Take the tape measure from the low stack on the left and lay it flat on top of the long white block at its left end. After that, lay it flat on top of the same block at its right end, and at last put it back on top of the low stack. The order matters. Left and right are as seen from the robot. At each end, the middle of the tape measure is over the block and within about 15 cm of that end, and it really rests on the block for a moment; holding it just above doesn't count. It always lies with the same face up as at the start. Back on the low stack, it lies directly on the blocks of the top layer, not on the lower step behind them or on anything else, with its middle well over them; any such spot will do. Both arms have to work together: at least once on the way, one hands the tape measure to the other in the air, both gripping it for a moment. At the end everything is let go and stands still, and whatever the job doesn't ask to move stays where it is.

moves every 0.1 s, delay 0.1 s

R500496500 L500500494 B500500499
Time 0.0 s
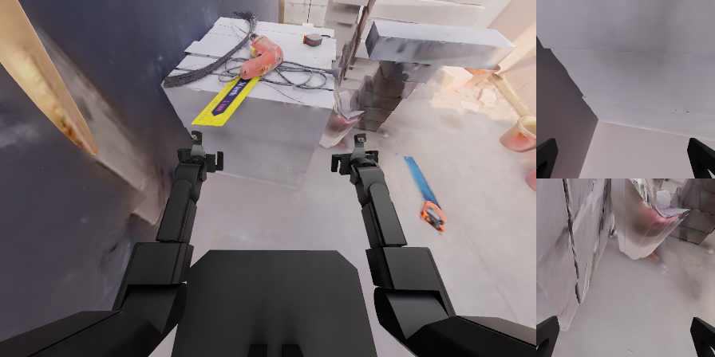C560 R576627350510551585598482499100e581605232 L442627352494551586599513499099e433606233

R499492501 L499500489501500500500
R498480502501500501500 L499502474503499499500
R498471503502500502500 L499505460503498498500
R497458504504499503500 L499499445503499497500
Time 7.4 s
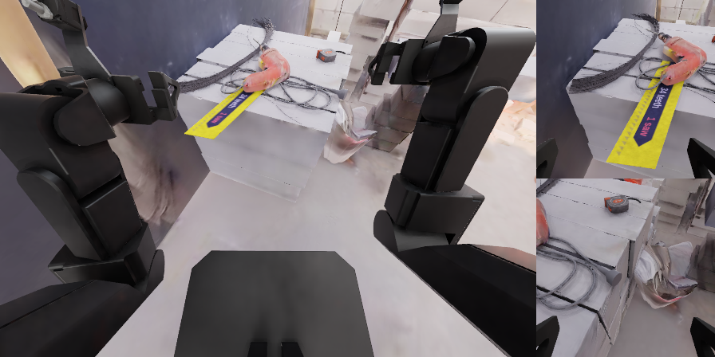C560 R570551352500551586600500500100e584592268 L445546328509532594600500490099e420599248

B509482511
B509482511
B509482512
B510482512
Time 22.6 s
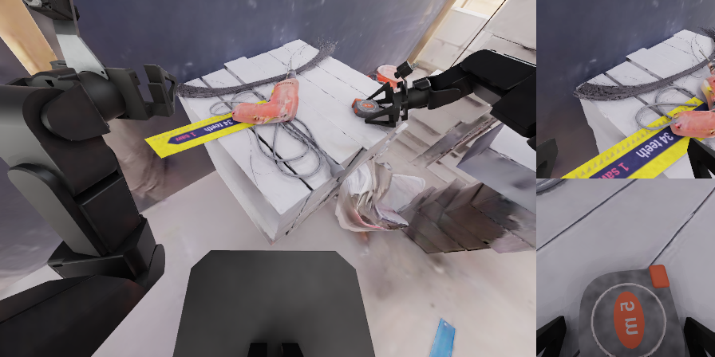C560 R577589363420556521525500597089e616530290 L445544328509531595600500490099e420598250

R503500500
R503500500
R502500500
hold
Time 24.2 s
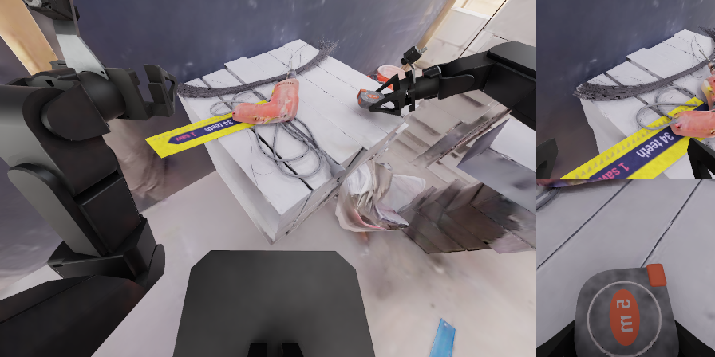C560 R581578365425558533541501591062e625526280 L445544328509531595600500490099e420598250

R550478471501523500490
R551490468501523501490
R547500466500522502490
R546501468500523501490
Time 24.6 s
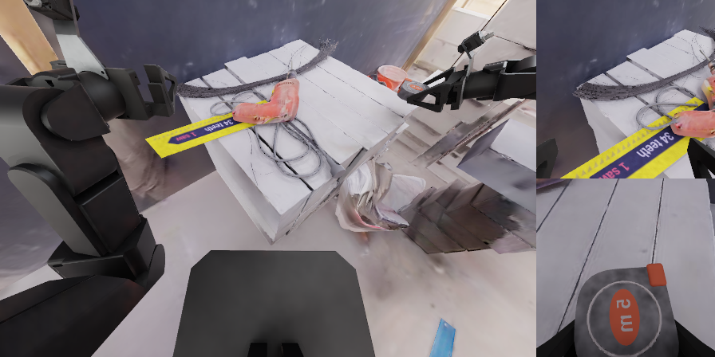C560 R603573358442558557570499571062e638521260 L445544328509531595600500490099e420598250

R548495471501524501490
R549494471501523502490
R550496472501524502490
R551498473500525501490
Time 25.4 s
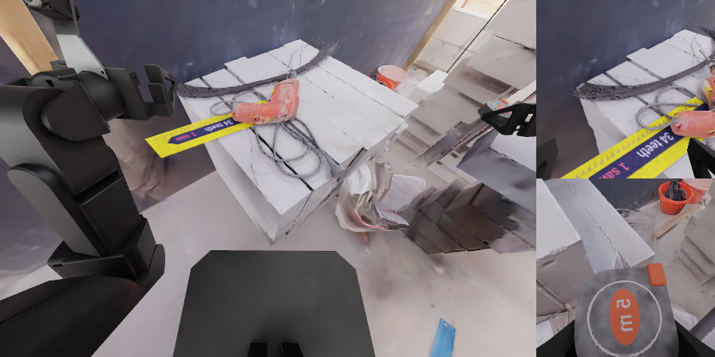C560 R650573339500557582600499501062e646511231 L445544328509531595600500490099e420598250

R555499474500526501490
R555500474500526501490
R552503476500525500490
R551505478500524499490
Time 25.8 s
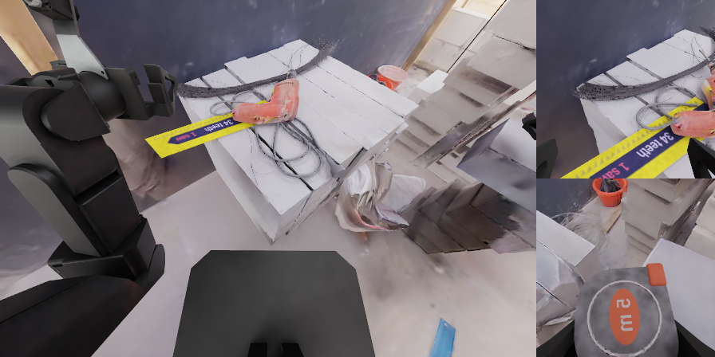C560 R672574329530558576593500463062e646508227 L445544328509531595600500490099e420598250

R536515484500519500490
R520525492501514501490
R502527500500507501490
R491524505499502502490
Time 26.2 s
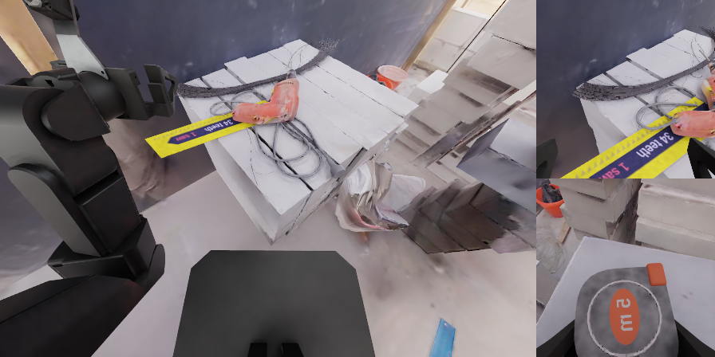C560 R688581322551557565579498439062e646510229 L445544328509531595600500490099e420598250

R492511505
R497503503
R498501502
R497501502
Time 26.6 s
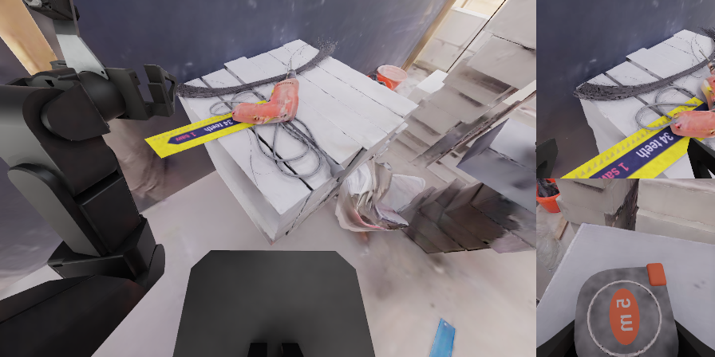C560 R686583323550558564579499439062e646511231 L445544328509531594600500490099e420598250

R497501502
R497501503
R497501502
R497501502
R497501503
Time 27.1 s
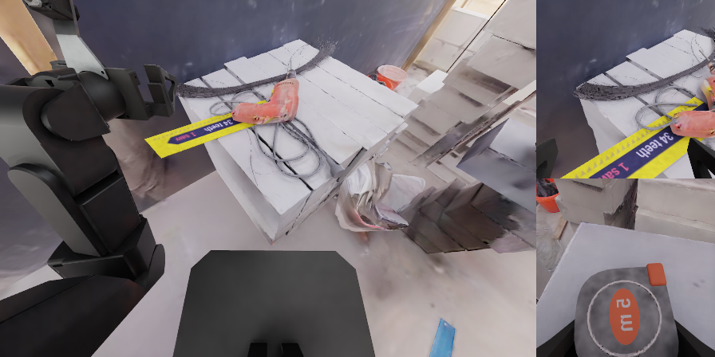C560 R686583322550558564579500438062e646511231 L445544328509531594600500490099e420598250

R497501503
R498500502
hold
hold
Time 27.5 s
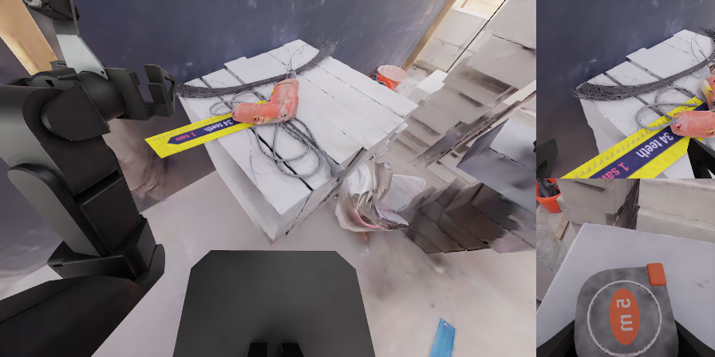C560 R686584323550558565579500439062e646512232 L445544328509531594600500490099e420598250

hold
R501505500
R501510501
R501517502498500500490
R501520502
R501517500
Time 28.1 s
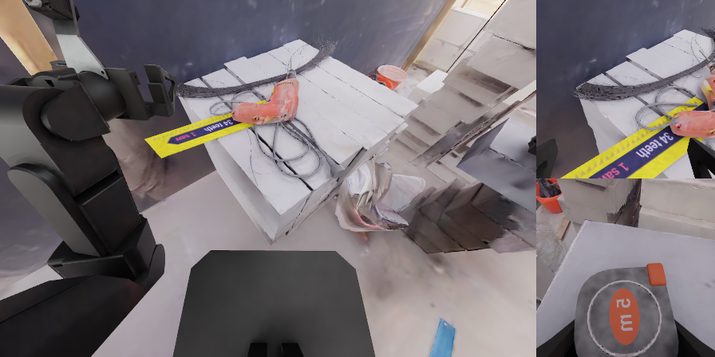C560 R685587325549558565579501439062e646513234 L445544328509531594600500490099e420598250

R502513498
R503509498
R503507499
R501506499
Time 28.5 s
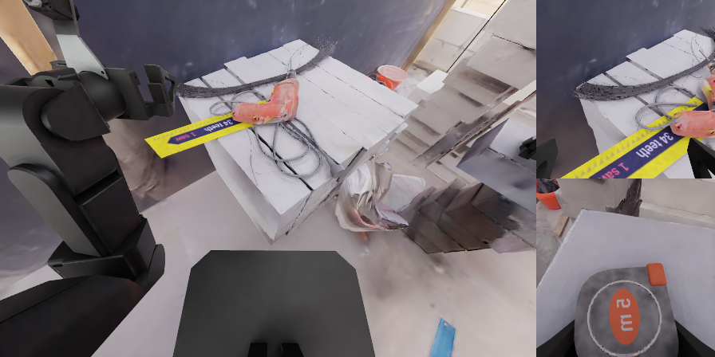C560 R686590325550558565579500439062e645514236 L445544328509531594600500490099e420598250

R501505498
R502504498499500500523
R502504498499500500523
R502504498499500500519
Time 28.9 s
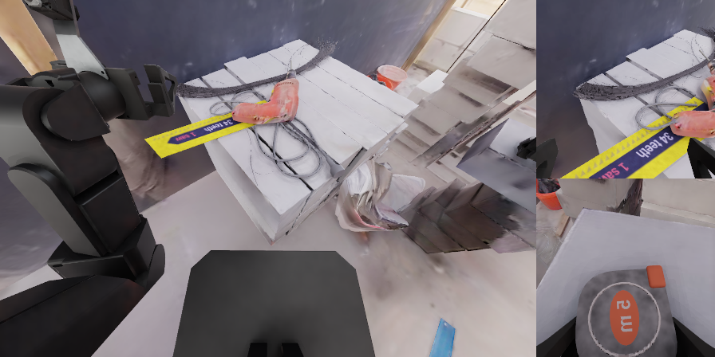C560 R686590325550558565579500439081e645515236 L445544328509531594600500490099e420598250

R500504499
R499504499
R499504499
R499503500
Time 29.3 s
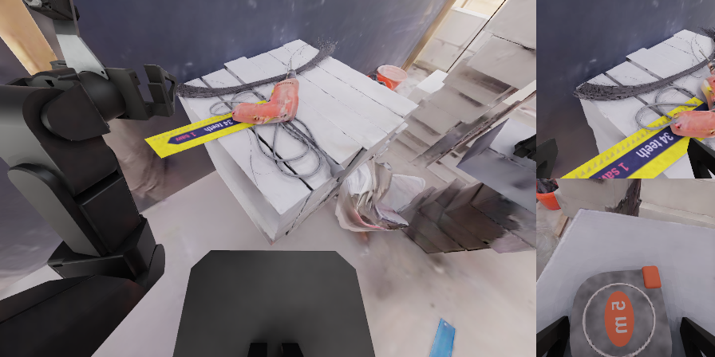C560 R686590325550558565579500439084e645515236 L445544328509531594600500490099e420598250

R499502500
hold
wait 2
R500501499499500500461
R500501500500500500461
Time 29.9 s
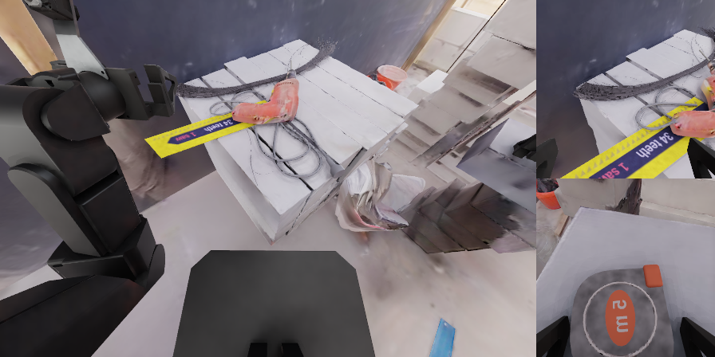C560 R686591325549559564579500439070e645515236 L445544328509531594600500490099e420598250

R500500500500500500475
R500500500500500500483
R500500500500500500483
R500500500500500500483
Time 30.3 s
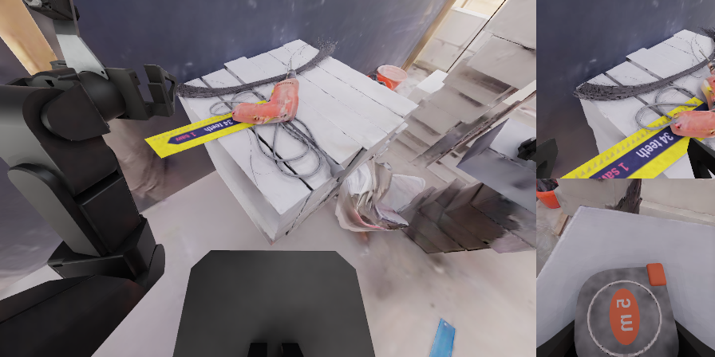C560 R686591325549558564579500439062e645515236 L445544328509531594600500490099e420598250

R500495500
R500489500
R502474498
R503461496501501500490
R522457477503507499490
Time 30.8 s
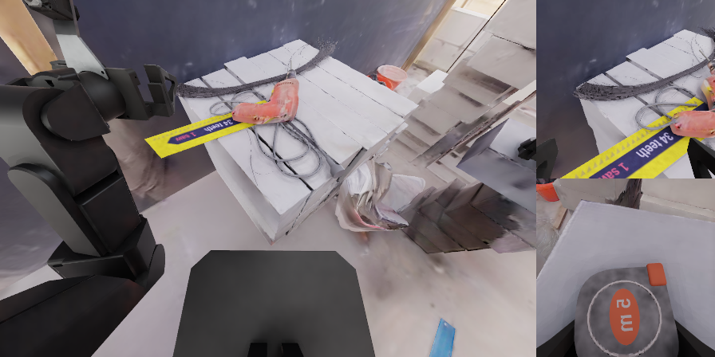C560 R684589323548563561580499439062e646513233 L445544328509531594600500490099e420598250

R540459460505513498490
R551475443502517498490
R551484440501517497490
R550492440500517498490
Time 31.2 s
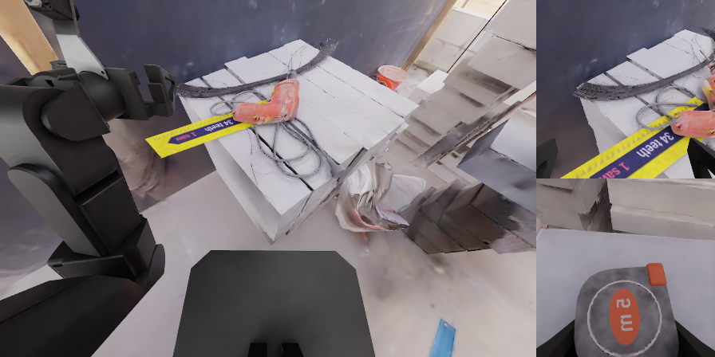C560 R698579308559560555567501426062e646506224 L445544328509531594600500490099e420598250

R551494437500518498490
R554491435500518497490
R554489434500518497490
R555489433500519497490
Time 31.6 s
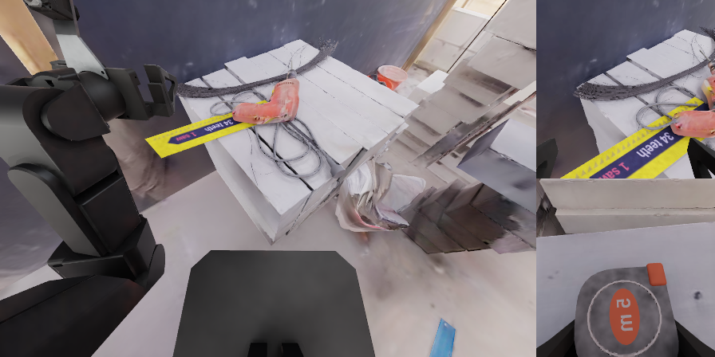C560 R712580289567561542552502415062e645503220 L445544328509531594600500490099e420598250

R554489433500518497490
R554489432499518496490
R555487430499519496490
R553491431499519496490
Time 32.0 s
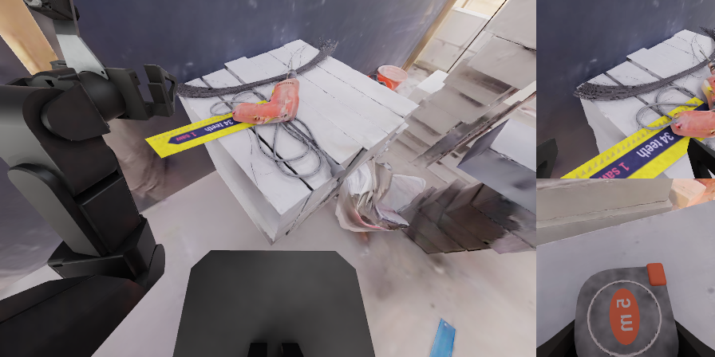C560 R729581267574561526532502405062e645503219 L445544328509531594600500490099e420598250

R551495435499518496490
R536507462502513497490
R522508483502507498490
R510513494501503498490e501521505 L501496503505500500500
